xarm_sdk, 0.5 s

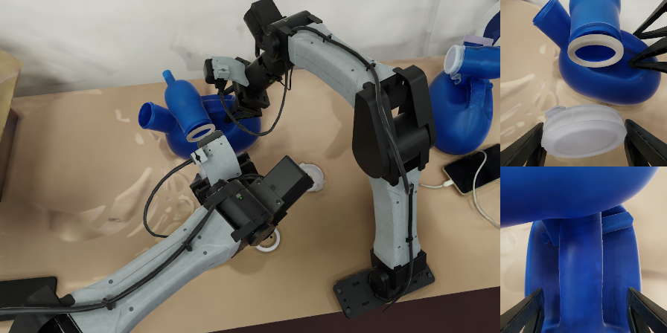R 442 -136 117, 10 64 -76, 99 -16 0, 67. L 285 -61 169, 80 9 -60, 19 -98 11, 62. Camera 3 1 803, 38 -17 -91, -36 -93 3
right.set_servo_cartesian([442.5, -136.1, 116.8, -179.6, -40.3, 80.7])
right.set_gripper_position(577)
left.set_servo_cartesian([284.6, -61.2, 168.6, 169.7, -52.6, 18.9])
left.set_gripper_position(538)

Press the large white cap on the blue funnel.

right.set_servo_cartesian([441.3, -132.6, 112.4, -179.2, -39.8, 80.1])
right.set_gripper_position(0)
left.set_servo_cartesian([284.3, -61.2, 168.4, 169.8, -52.6, 18.8])
left.set_gripper_position(183)
